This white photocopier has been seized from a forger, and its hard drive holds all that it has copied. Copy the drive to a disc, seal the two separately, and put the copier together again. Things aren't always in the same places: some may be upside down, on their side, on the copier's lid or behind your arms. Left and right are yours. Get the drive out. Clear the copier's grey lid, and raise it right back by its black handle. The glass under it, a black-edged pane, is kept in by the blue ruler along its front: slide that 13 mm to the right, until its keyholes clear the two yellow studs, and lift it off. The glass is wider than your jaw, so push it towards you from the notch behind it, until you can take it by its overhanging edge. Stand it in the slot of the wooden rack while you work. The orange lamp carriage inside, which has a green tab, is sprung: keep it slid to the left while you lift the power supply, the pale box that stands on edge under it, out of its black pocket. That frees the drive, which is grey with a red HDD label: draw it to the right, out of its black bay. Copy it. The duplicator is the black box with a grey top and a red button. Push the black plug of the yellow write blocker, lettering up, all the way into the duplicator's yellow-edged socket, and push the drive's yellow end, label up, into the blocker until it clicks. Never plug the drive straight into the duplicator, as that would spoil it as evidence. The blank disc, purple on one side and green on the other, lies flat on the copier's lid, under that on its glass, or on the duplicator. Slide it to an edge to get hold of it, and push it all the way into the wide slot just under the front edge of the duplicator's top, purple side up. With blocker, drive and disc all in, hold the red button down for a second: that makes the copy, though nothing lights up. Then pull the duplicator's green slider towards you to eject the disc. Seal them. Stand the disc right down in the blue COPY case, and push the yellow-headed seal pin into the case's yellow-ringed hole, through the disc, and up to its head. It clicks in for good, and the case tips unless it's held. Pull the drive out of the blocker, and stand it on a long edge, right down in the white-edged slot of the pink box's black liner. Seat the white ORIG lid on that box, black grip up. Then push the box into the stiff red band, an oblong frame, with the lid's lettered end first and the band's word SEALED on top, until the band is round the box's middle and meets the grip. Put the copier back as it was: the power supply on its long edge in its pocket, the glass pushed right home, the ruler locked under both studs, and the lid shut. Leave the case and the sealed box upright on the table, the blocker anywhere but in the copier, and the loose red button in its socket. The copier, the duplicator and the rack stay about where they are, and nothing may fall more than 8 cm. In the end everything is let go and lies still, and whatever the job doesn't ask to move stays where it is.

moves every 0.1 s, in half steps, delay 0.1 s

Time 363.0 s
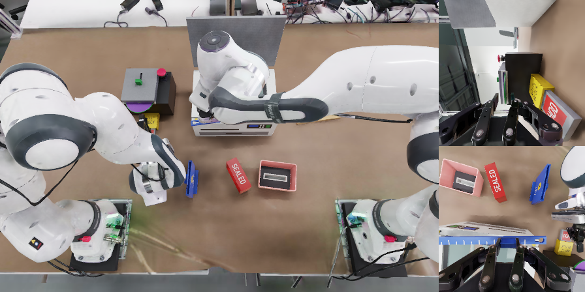C571 R494690345498600495401497487036e596588292 L417709358476500597499600500031e420590300

R498508523510532493490 L498496501
R498510523511532495490
R498506523511532495490
R500502523511532495490
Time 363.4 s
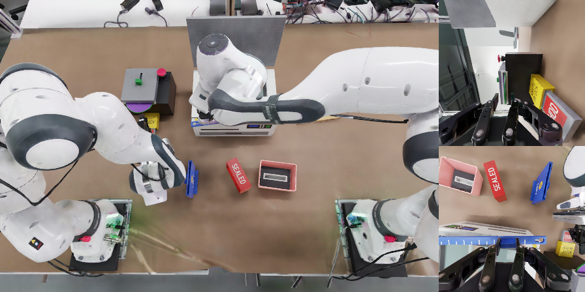C571 R493693345498600496401498486036e595589293 L417709358476500597499600500031e420590300

R502498522509532493490
R502494522509532493490
R502492522509532495490
R502492522509532495490
